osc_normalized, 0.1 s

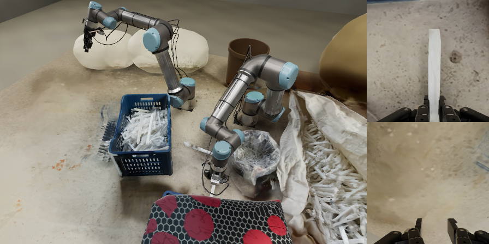R 122 -984 392, 31 -38 -87, 65 76 -10, 42. L 615 146 56, -1 1 -100, 5 -100 -1, 16. Camera 1148 168 1066, -64 -25 -72, -36 93 0

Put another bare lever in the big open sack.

[0.000, 0.000, 0.000, 0.000, 0.000, 0.000, 0.05, 0.000, 0.000, 0.000, -0.006, -0.001, 0.001, 1.00]
